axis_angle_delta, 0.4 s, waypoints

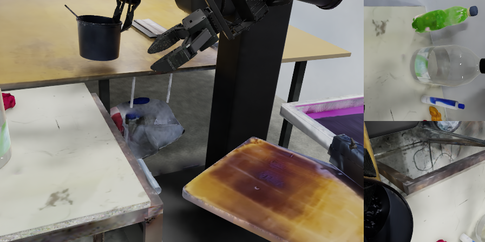R 147 -247 145, 41 51 -75, 90 -36 25, 8. L 271 333 231, 78 -24 -57, -29 -96 1, 95. Camera 540 1064 524, -40 -79 -47, -91 42 6

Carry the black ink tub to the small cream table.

right position: 6.0 10.5 -1.0; rotation: 0.06 -0.05 1.00 14.9; gripper: 0.0
left position: 0.1 0.0 0.1; rotation: -0.45 -0.44 0.78 0.3
